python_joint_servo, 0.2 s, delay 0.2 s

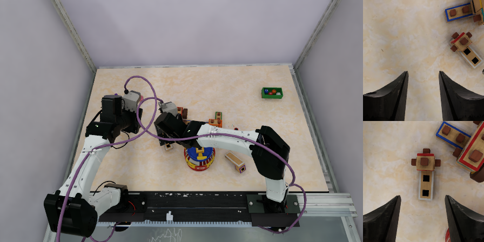R joints 64 110 84 -22 22 33, 263 118 115, 59 40 -70, 42 -89 -15, 63. L joints -8 62 53 -35 8 10, 292 251 170, 67 -24 -70, -35 -94 -2, 42. Camera -157 25 959, 50 4 -87, 1 -100 -4
right.servo_j([1.109, 1.927, 1.472, -0.379, 0.376, 0.571])
right.gripper.move(0.063)
left.servo_j([-0.134, 1.080, 0.917, -0.615, 0.145, 0.179])
left.gripper.move(0.042)

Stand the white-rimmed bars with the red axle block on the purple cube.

right.servo_j([1.162, 2.116, 1.530, -0.355, 0.531, 0.591])
left.servo_j([-0.016, 1.008, 0.853, -0.544, 0.107, 0.108])
left.gripper.move(0.043)
